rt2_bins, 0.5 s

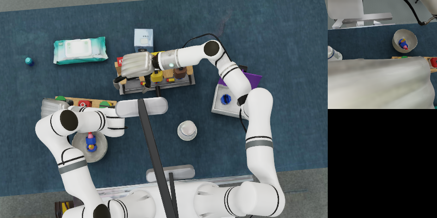R 393 95 247, -67 26 -70, 23 96 13, 75, tips -22 82 134, -31 150 145, -32 81 87, -42 81 67, -56 83 54. L 396 354 159, 53 -10 -84, 17 99 -1, 35, tips -3 93 122, 13 128 146, 18 80 84, 35 78 77, 50 82 63. Camera 63 27 1569, 18 -2 -98, -11 -99 0

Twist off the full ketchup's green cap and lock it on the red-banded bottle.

0 128 128 128 128 128 128 57 128 128 128 128 128 128 128 128 128 128 128 128 128 128 128 129 132 128 127 127 129 255 128 128 128 128 128 128 128 128 128 128 128 128 128 128 128
